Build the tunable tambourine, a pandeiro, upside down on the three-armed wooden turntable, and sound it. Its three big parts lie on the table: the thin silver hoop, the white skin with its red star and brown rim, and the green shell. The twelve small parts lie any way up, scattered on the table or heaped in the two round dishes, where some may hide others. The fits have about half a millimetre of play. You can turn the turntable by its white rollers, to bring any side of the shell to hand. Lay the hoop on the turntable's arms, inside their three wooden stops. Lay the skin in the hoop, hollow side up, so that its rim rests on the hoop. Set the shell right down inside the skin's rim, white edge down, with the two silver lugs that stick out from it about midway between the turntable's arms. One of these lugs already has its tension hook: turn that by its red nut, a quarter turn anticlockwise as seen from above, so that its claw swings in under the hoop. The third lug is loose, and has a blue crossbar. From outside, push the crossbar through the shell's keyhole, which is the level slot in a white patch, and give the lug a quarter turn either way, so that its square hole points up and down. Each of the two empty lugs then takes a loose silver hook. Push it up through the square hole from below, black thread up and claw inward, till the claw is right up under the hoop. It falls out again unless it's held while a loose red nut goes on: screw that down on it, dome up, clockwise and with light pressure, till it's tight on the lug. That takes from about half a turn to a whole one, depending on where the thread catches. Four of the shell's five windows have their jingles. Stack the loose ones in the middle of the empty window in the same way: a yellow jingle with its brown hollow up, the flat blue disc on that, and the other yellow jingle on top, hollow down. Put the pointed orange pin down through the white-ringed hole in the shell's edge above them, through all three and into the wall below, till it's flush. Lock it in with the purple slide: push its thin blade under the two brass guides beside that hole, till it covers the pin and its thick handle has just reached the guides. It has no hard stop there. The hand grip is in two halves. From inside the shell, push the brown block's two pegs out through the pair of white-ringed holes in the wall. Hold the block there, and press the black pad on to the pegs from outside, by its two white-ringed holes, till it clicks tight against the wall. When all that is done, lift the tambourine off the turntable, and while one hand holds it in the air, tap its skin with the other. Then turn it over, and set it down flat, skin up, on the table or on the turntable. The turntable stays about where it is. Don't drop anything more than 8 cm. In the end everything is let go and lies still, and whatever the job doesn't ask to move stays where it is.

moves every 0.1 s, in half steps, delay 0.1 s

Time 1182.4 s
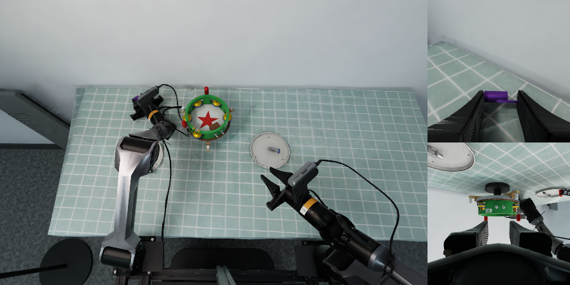C568 R536673298441541570423499436029 L415711389436524573575500566036

hold
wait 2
L500502500500500500514
L500502500500500500514
L500502500500500500513
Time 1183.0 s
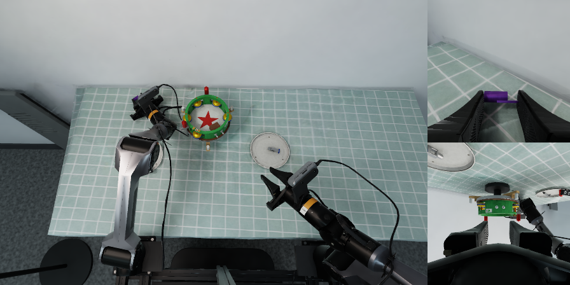C568 R536673298441541570423499436029 L415711389436524573575500566042

hold
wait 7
L497482499497502499500
L497462499495502498500
L497464499481512495500
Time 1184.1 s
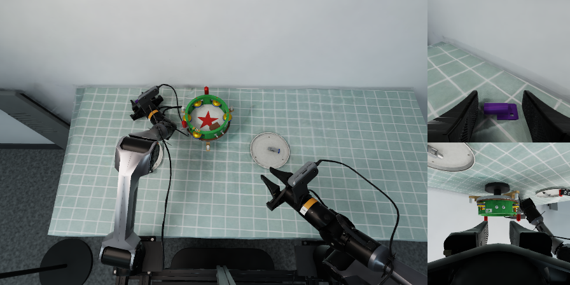C568 R536673298441541570423499436029 L415710389436524573575499566049

L498474501469520494500
L496492497463526491477
L494502497460528490477
L495506496461532487487
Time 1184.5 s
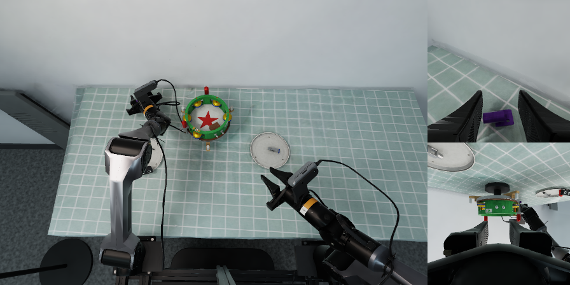C568 R536673298441541570423499436029 L416706389445536576582505557034

L498502497464536488500
L500502496466538489500
L500502496469540490500
L502500495472542490500
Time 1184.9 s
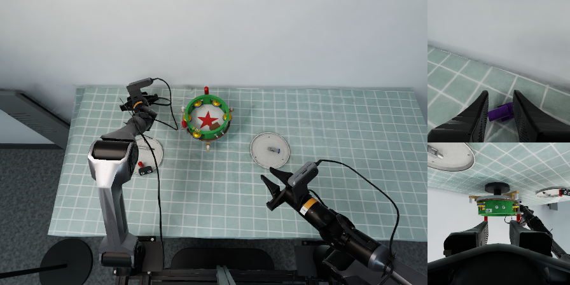C568 R536673298441541570423499436029 L416706389463554575592508539027

L502498495475546489500
L503494498480546488500
L503488501484546488500
L504484503490548490500
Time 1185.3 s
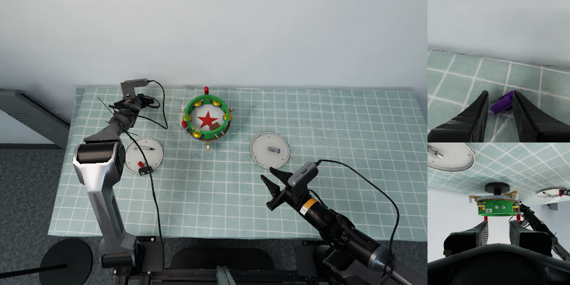C568 R536673298441541570423499436029 L415709387484567573598506517027

L505484502492552490500
L505484502497552490500
L507488501500552488500
L508496498500552488500
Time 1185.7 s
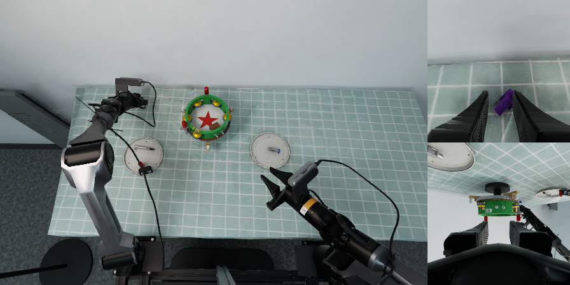C568 R536673298441541570423499436029 L415707388506570571599502490027

L510498497502552487500
L510496497507552487500
L510496497509552488500
L507496496513552490500
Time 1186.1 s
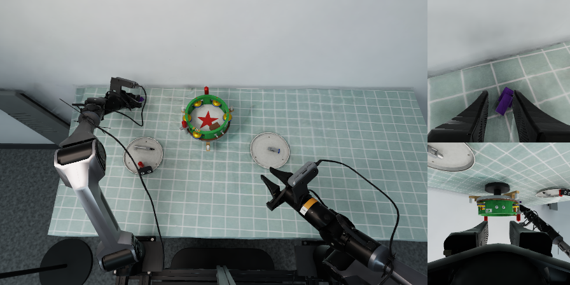C568 R536673298441541570423499436029 L415707388528568567594496465027

L507494496515550490500
L509492495517550490500
L509490495520550491500
L509496495521544493500
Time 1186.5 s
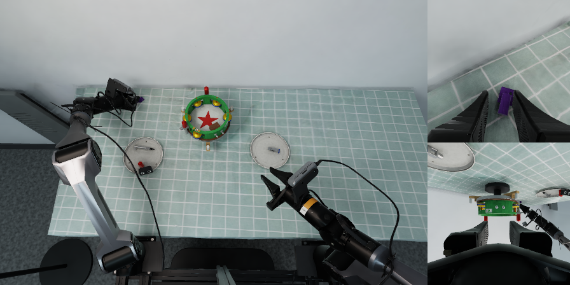C568 R536673298441541570423499436029 L415708388548562562581496442027

L508502493519538494500
L506502494513526495500
L507496496509516495500
L505488497507508496500
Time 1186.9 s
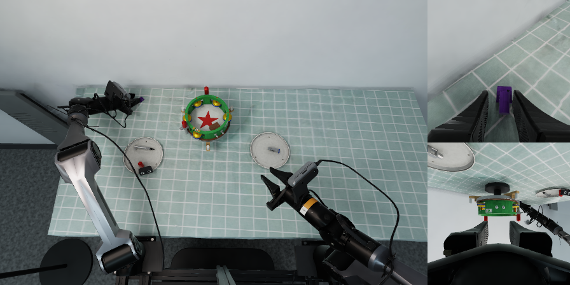C568 R536673298441541570423499436029 L416710387559557557570500428027

L503486498504504495500
L503488498504504495500
L503486498504504495500
L502488499504502495500
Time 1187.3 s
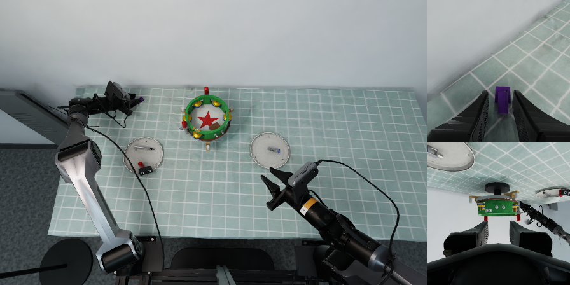C568 R536673298441541570423499436029 L416709387560556556568500427027

L501492502
L501494502
hold
hold
